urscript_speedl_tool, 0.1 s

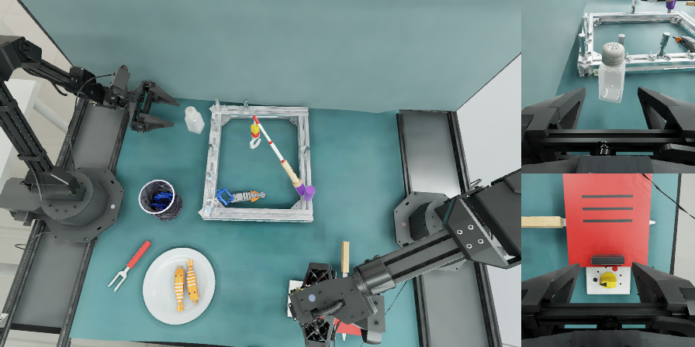R 147 704 -33, 37 93 -2, -11 2 -99, 67. L -260 733 478, 96 24 -11, -11 -2 -99, 66. Camera 802, 1 93 36, 100 -1 0

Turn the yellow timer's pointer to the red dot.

speedl(in_tool([-0.018, 0.002, -0.011, -0.15, -0.11, 0.76]), a=5) # right
rq_move(157) # right
speedl(in_tool([0.000, 0.000, 0.000, 0.00, 0.00, 0.00]), a=5) # left
rq_move(20) # left
